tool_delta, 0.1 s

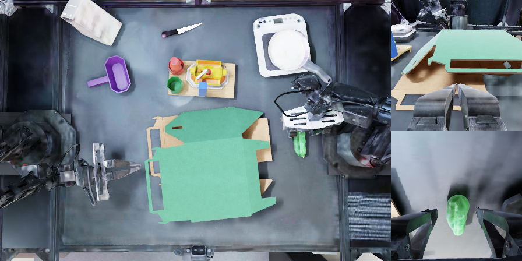R 301 819 29, 4 94 -33, 100 -1 9, 53. L -168 781 -65, 98 19 10, 11 -1 -99, 0. Camera 852, -1 100 4, 100 1 0

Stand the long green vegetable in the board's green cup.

R499500516500501498501 L500500500
